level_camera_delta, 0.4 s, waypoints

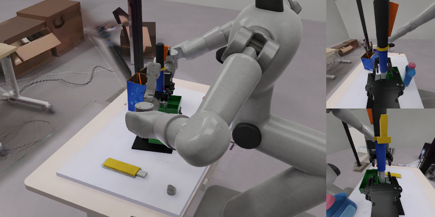R -7 713 1226, -17 8 -98, -99 0 17, 45. L -16 678 1183, 16 17 97, 99 0 -17, 55. Camera 935, 0 54 84, 100 0 0

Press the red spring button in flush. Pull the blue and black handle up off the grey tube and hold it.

R497500489500502500499 L504500514501502500501
